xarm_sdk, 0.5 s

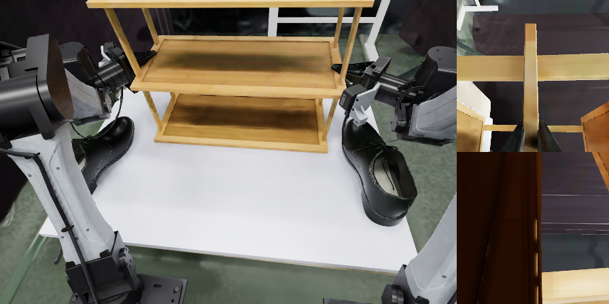R 462 -152 192, 53 85 1, -2 0 100, 10. L 506 294 192, 78 -62 1, -1 1 100, 10. Camera -83 -5 561, 62 13 -77, 13 -99 -6
right.set_servo_cartesian([462.4, -151.7, 191.6, 89.5, 0.8, 147.9])
right.set_gripper_position(85)
left.set_servo_cartesian([506.0, 294.3, 191.5, 89.4, 0.0, 51.4])
left.set_gripper_position(86)

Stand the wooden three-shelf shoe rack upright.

right.set_servo_cartesian([454.6, -149.5, 198.3, 91.1, -4.4, 147.8])
right.set_gripper_position(0)
left.set_servo_cartesian([492.4, 294.7, 189.4, 92.5, 4.9, 51.5])
left.set_gripper_position(0)
